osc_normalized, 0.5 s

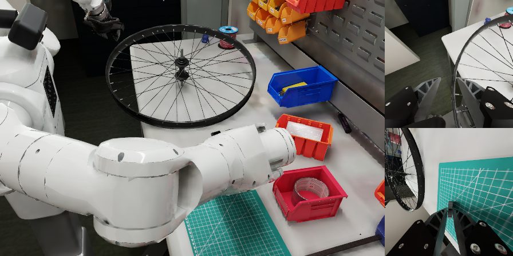R 419 -33 32, -13 70 -70, 12 -69 -71, 10. L 202 583 171, 20 54 -81, 90 -44 -7, 36. Camera 215 -670 653, 19 78 -60, 97 -24 0

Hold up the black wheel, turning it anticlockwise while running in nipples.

[0.005, -0.001, 0.002, -0.008, -0.004, -0.009, 0.44, 0.005, -0.002, 0.000, -0.004, -0.004, -0.003, 0.09]
